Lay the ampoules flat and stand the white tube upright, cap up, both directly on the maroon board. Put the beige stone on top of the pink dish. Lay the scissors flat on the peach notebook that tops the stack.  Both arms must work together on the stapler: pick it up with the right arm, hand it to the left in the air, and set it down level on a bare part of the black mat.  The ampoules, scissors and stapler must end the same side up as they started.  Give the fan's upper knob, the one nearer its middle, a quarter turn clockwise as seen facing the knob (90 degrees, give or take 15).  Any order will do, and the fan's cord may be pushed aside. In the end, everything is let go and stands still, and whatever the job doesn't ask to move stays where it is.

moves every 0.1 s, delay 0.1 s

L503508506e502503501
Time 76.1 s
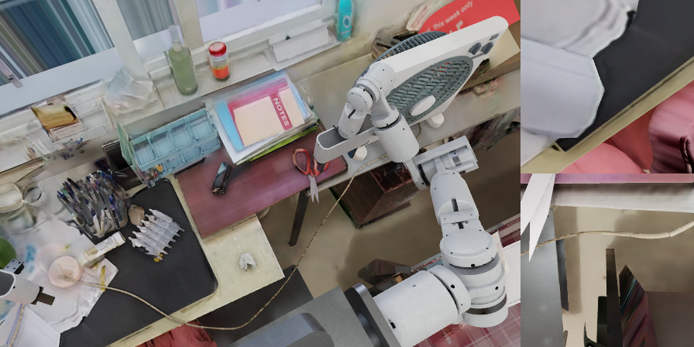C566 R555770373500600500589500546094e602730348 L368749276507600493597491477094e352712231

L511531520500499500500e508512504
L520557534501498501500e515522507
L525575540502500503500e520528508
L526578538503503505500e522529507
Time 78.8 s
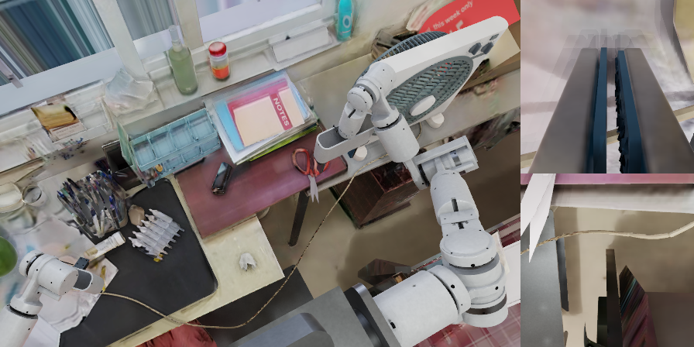C566 R555770373500600500589500546094e602730348 L379803290500600501596501473001e362734225

L497500486
L498500485
L498500486
L497500487
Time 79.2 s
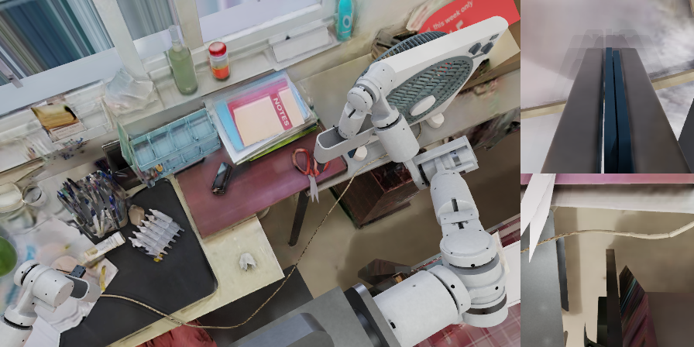C566 R555770373500600500589500546094e602730348 L377803285499600501596501473000e360735220

L498499489
L499500493
L499495496500500500540
L499488498500500500540
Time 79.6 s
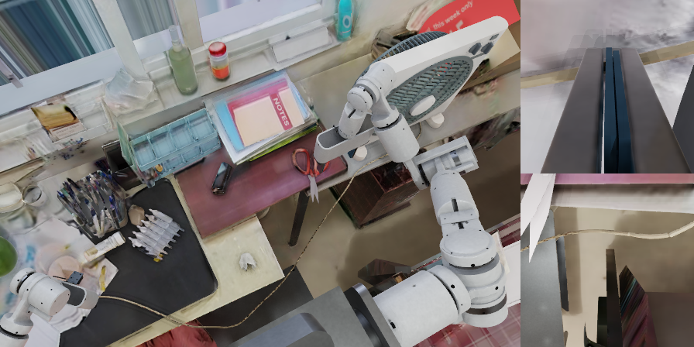C566 R555770373500600500589500546094e602730348 L377803281500600501596501473004e358735217

L500486498500499500540
L500486498500499500537
L500486498500500499523
L499486499500500500510
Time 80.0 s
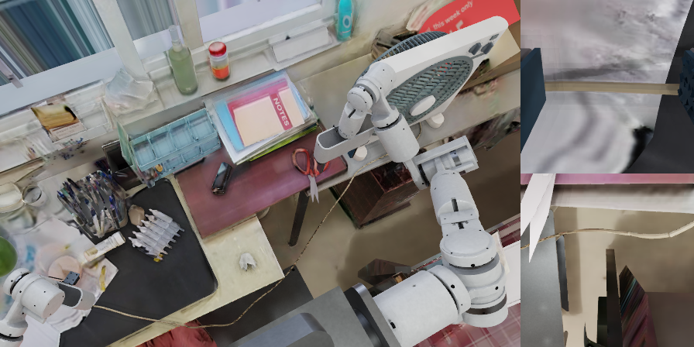C566 R555770373500600500589500546094e602730348 L377797280500600501596500474053e357733217

L499489499
L500494499
Le496495500
Le497496500
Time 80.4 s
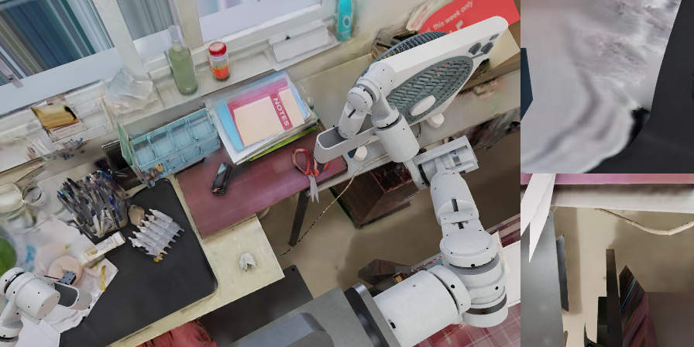C566 R555770373500600500589500546094e602730348 L376793279500600501596501474058e356731217

hold
hold
hold
hold
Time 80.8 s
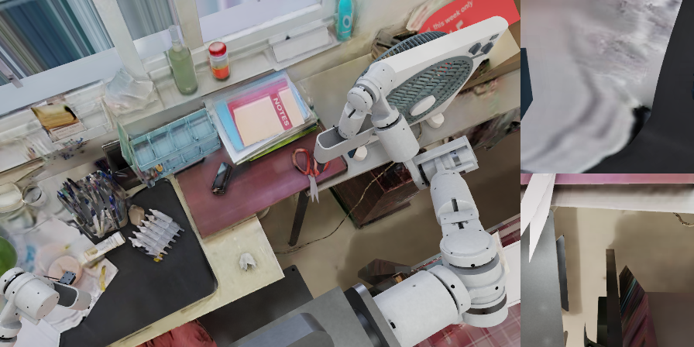C566 R555770373500600500589500546094e602730348 L376793279499600501597501474058e355731217

hold
hold
hold
hold
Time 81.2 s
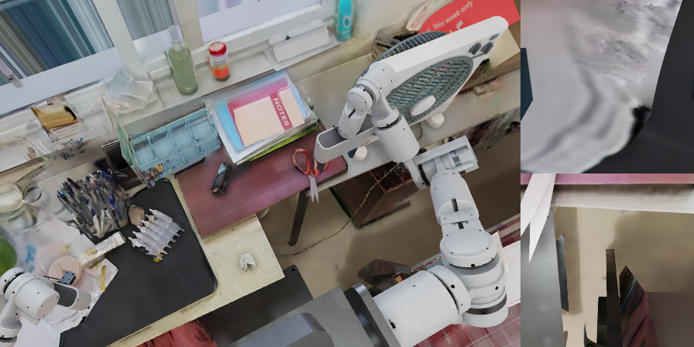C566 R555770373500600500589500546094e602730348 L376793279499600501597501474058e355731217

hold
hold
hold
hold
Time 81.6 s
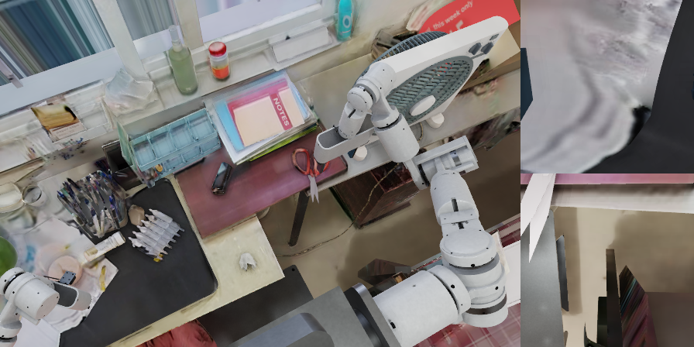C566 R555770373500600500589500546094e601730348 L376793279499600501597501474058e355731217

hold
R480502501500503501500e486498502
R436505501501508502500e454492504
R408504500503510501500e431483504
R424500500505506499500e442482502
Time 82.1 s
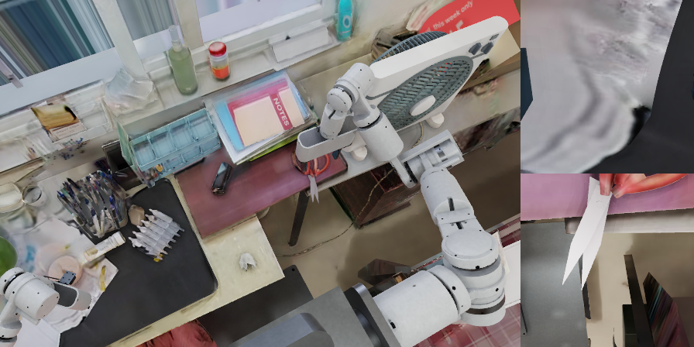C566 R539772374499600501593500538094e592728349 L376793279499600501597501474058e355731217

R466498499503501500500e474491500
R493498500
hold
hold
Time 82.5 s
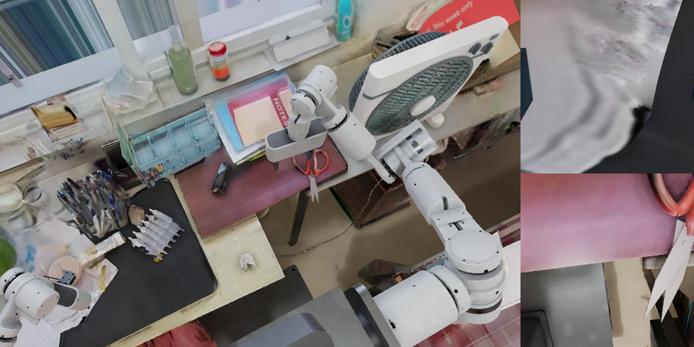C566 R524772374500600504594499535094e578724349 L376793279499600501597501474058e355731217

hold
R492501502500503501500e496500499
R472506506500509505500e485501495
R448512509499516510500e473503490
R432518509498522512500e463502485
R427522505497524512500e459501481
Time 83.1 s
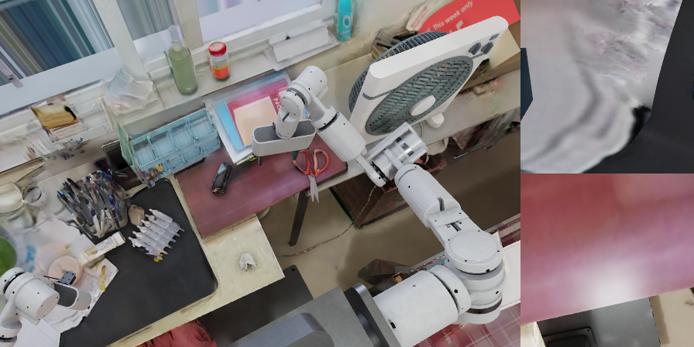C566 R510776378491600504598508516094e571725347 L376793279499600501597501474058e355731217

R427523500497523511500e458499479
R437522495497520509500e463497479
R451519492497515506500e470497482
R471512493498509503500e481497488
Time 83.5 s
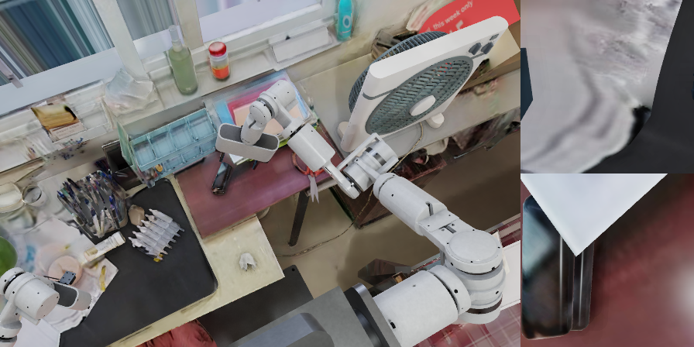C566 R482786379478597506596523483094e555724340 L376793279499600501597501474058e355731217

R488504496499503501500e493499495
R498501499
hold
hold
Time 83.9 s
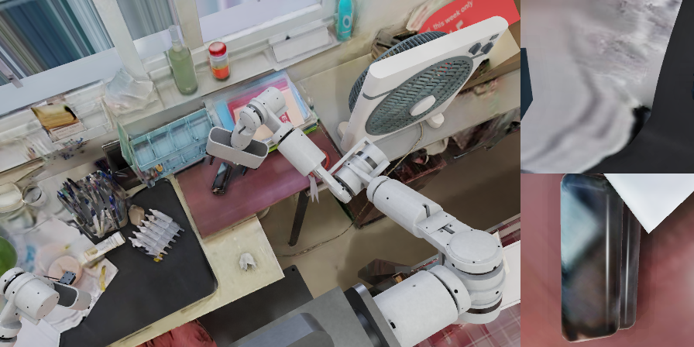C566 R476788377476597505594524477094e550724337 L376793279499600501597501474058e355731217

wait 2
R497505498500500500491
R495511497500500500491
R496513497500499500482
R496513496500499500482
R495512496500499500482
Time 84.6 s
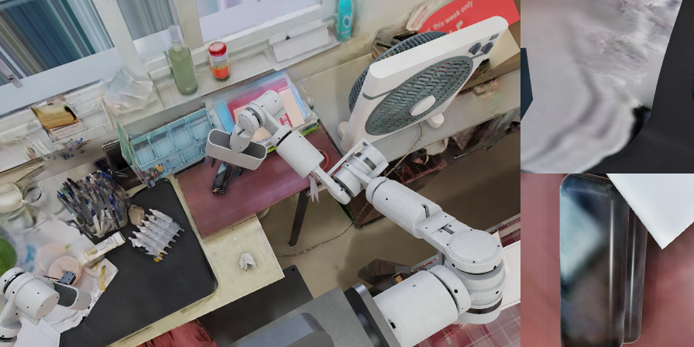C566 R475792377476597505594524478073e550724336 L376793279499600501597501474058e355731217

R495513496500499500482
R495513497500499500487
R496511497500499500495
R497508497
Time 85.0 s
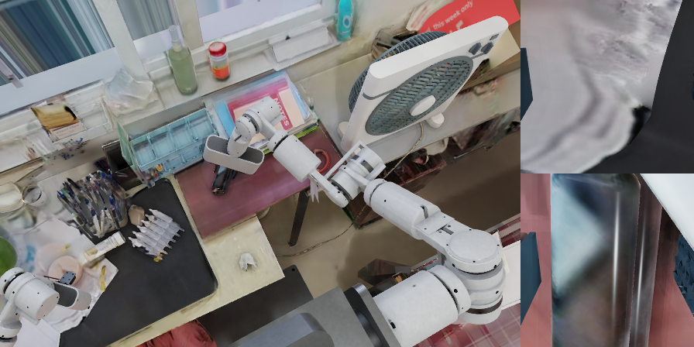C566 R473797376476597505595524479050e548725334 L376793279499600501597501474058e355731217

R497508497
R498504498500500500491
R500501499500500500491
R500500500500500500482
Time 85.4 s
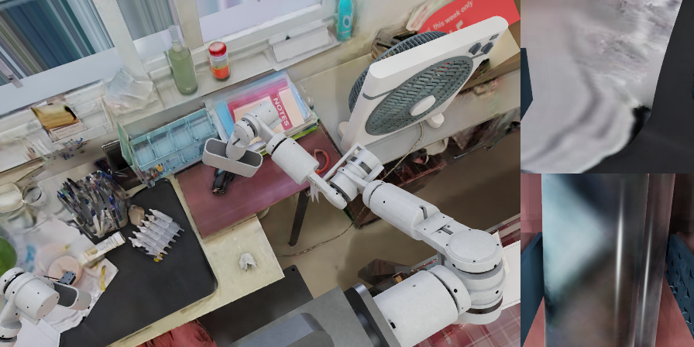C566 R472799375476597505595524479042e547725334 L376793279499600501597501474058e355731217

R500500500500500500482
R500500499500500500482
R500501500500500500482
R500500500500500500491
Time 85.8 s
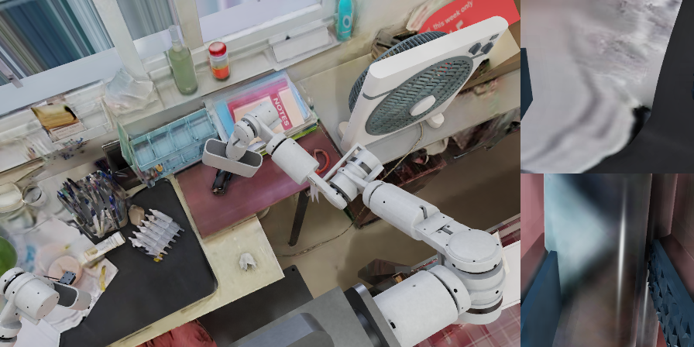C566 R472799375476597505595524479028e548725333 L376793279499600501597501474058e355731217

R500500500500500500491
R499495497500500500491
R497490494
R497488493
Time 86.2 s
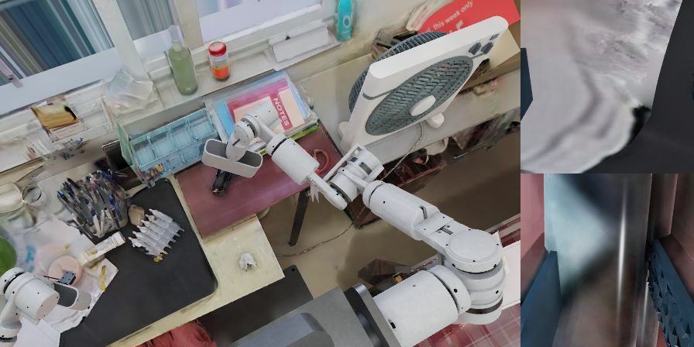C566 R472799374476597505595524479028e548725333 L376793279499600501597501474058e355731217

R497488493
R497488493
R497488493
R497489493
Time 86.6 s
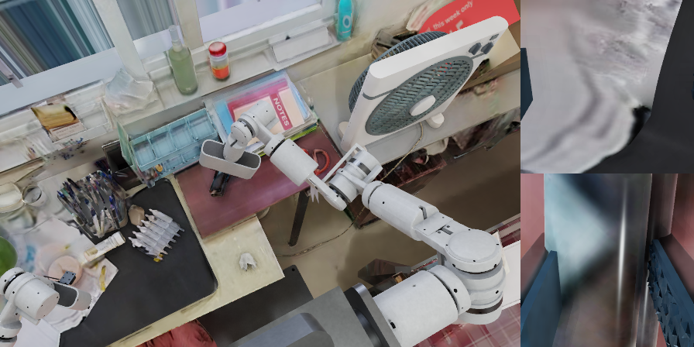C566 R471794371477597505595524479028e547725333 L376793279499600501597501474058e355731217

R498494496
hold
hold
hold
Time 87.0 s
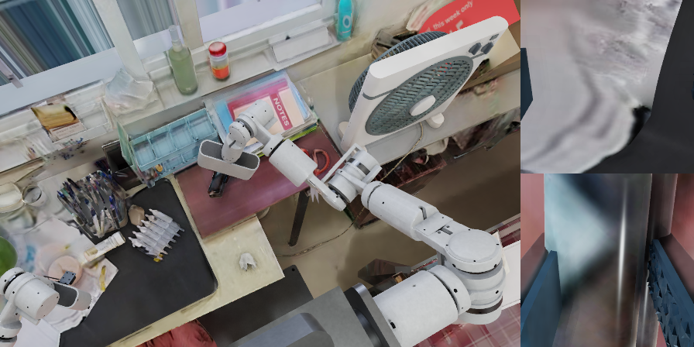C566 R470792369477597505595524480028e546725332 L376793279499600501597501474058e355731217

R499497496500501500490e500502498
R496490486499504500490e497504493
R492481473498508501490e493506487
R492475464497512501490e490508482
R494471459496515501490e488508479
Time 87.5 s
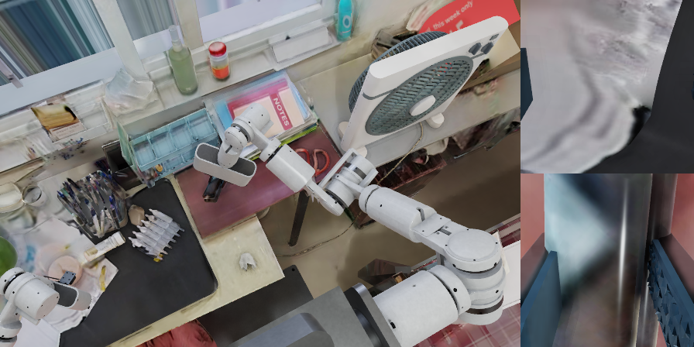C566 R467785361476597505592524470028e544727329 L376793279499600501597501474058e355731217

R496467458496516502490e487507477
R500467460496517502490e488506477
R503471466496516502490e490505479
R504477474497513502490e492504483
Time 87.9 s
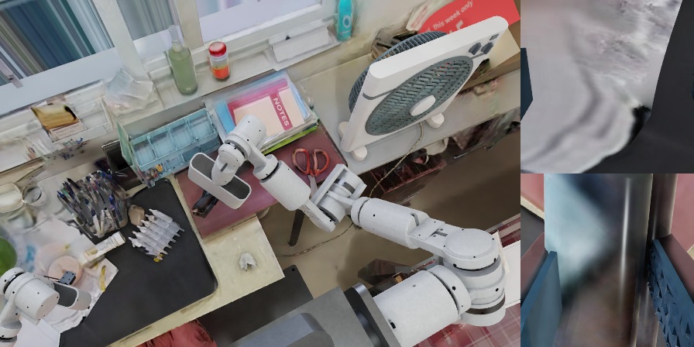C566 R466771345475597506581524446028e539730320 L376793279499600501597501474058e355731217

R502486484498508502490e495502490
R500496494e499501497
hold
hold
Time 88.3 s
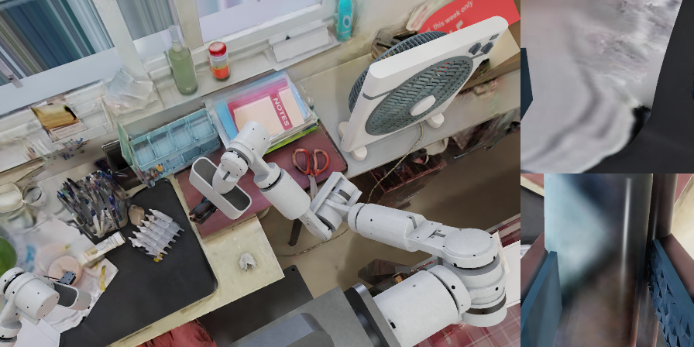C566 R466766339473596506575525438028e537731316 L376793279499600501597501474058e356731218

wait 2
L508499508501502499500e503501505
L528494527505505496500e512506517
L555486549511508494500e525511531
L577475564516511492500e535512541
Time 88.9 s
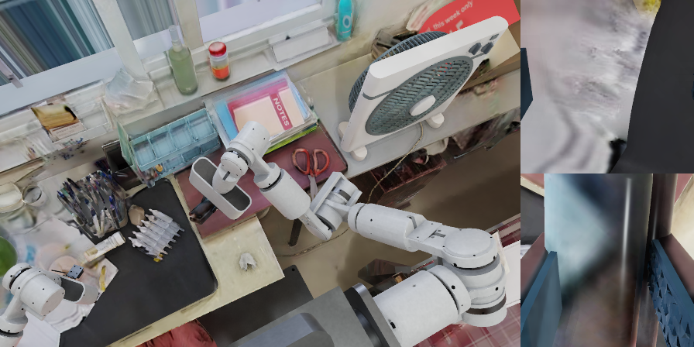C566 R466766339473596506575525438028e537731316 L385791287503600506595499469058e360732223

L595462571518513490500e545509549
L603449569519513490500e551504552
L601441559520513490500e552499547
L591441545518512491500e548495539
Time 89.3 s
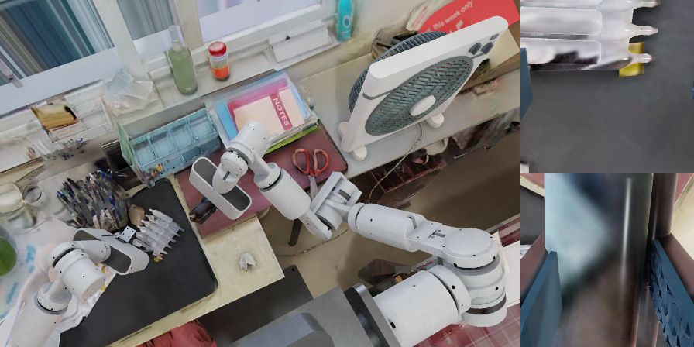C566 R466766339473596506575525438028e537731316 L425774314521593529587496451058e378735241

L569450530513509493500e538493529
L544466517508506496500e525494518
L517487506503502498500e509497507
L503498501
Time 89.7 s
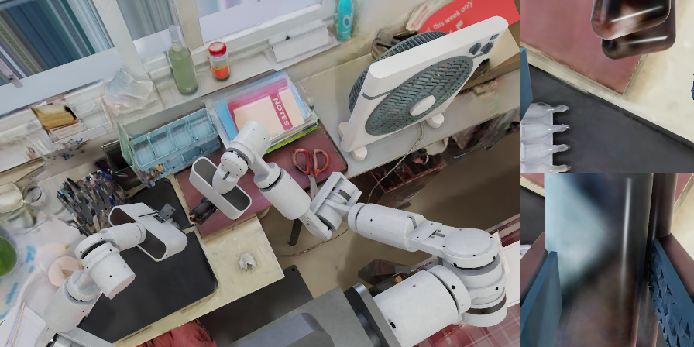C566 R466766339473596506575525438028e537731316 L451756325534585541581497441058e393733252

L500500500
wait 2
L508501503500501501500e505497504
L521501508500503503500e512491512
L523500508500503504500e514490514
